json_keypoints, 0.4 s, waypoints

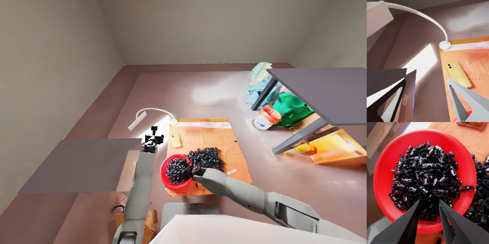R 371 54 63, 26 41 -88, 64 -75 -16, 39. L 607 289 224, 81 9 -58, 1 -99 -15, 89. Base. Camera 160 60 938, 64 1 -77, 0 -100 0
{"right": {"points": [339.9, 5.1, 168.3, 351.8, 76.4, 68.1, 389.5, 32.1, 58.4]}, "left": {"points": [509.8, 277.8, 294.2, 607.0, 235.1, 216.0, 606.2, 343.2, 232.5]}, "base": [0.0, 0.0, 0.000]}

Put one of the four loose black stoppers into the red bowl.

{"right": {"points": [342.6, 4.0, 172.5, 356.9, 74.1, 71.6, 394.8, 28.6, 63.1]}}
